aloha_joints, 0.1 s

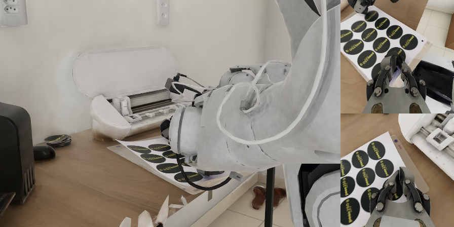R joints -86 -73 77 -93 -79 -33 26, 433 -90 26, 58 63 -52, 74 -67 1, 0. L joints 111 -64 -63 -111 96 -29 -8, 217 24 25, 37 -77 -52, -91 -41 -4, 0. Camera -135 665 310, 57 -79 -23, -81 -59 0
[1.935, -1.115, -1.096, -1.932, 1.678, -0.512, -0.144, 0.00, -1.507, -1.269, 1.338, -1.632, -1.386, -0.578, 0.459, 0.00]

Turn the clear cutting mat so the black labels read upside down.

[1.932, -1.117, -1.093, -1.925, 1.669, -0.524, -0.151, 0.00, -1.477, -1.299, 1.310, -1.605, -1.399, -0.567, 0.472, 0.00]
